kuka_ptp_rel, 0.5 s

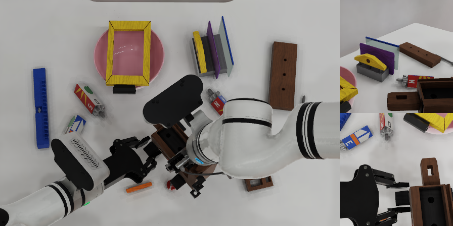R joints 88 88 -174 -85 -92 -40 227, 314 -23 128, 10 17 -98, 63 -77 -7, 52. L joints -14 -93 149 84 -156 0 116, 330 47 93, 51 -65 -57, -77 -64 4, 29. Camera 165 5 950, 27 0 -96, 0 -100 0

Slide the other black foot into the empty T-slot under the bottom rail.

R: PTP_REL {A1 -0.76, A2 0.23, A3 0.24, A4 1.45, A5 1.09, A6 0.59, A7 -5.28}
R: GRIP(10.6)
L: PTP_REL {A1 3.30, A2 6.07, A3 0.38, A4 7.54, A5 -0.12, A6 0.52, A7 -0.06}
L: GRIP(29.2)
